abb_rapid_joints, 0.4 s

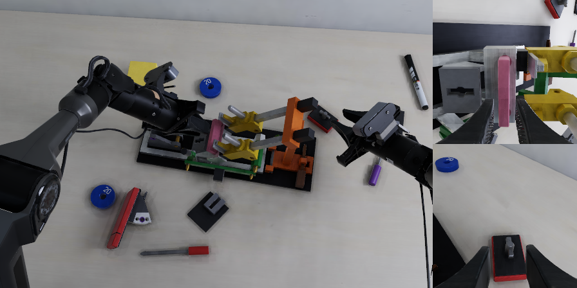R joints -11 122 -60 -78 -51 31, 466 -229 75, 62 64 -45, 74 -67 8, 29. L joints -12 120 -83 -55 59 21, 402 63 111, 5 -71 -70, -5 -70 71, 20. Camera -1 -14 951, 40 4 -91, 10 -99 0
T_ROB_R: MoveAbsJ [-11.4,121.8,-60.1,-78.1,-50.9,31.4], vmax, fine, tool0;
T_ROB_R: g_MoveTo 29.5;
T_ROB_L: MoveAbsJ [-11.7,120.0,-83.0,-55.4,58.7,21.1], vmax, fine, tool0;
T_ROB_L: g_MoveTo 20.3;

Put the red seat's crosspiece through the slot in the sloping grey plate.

T_ROB_R: MoveAbsJ [-13.5,127.9,-66.0,-83.1,-56.4,34.5], vmax, fine, tool0;
T_ROB_R: g_MoveTo 29.2;
T_ROB_L: MoveAbsJ [-11.7,119.8,-82.9,-55.1,58.8,20.8], vmax, fine, tool0;
T_ROB_L: g_MoveTo 20.8;
